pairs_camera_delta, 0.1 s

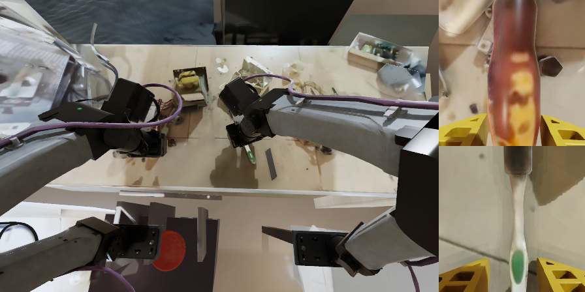R 69 -29 582, -7 13 99, 93 -34 11, 32. L -185 2 520, 2 12 99, 100 1 -2, 35. Camera 548, -2 -36 -93

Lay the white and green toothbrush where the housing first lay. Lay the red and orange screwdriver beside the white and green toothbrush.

R: grip=+1 | L: position x=+10 y=+1 z=-12 rotation rx=+0.2 ry=+0.0 rz=+0.0 grip=-35
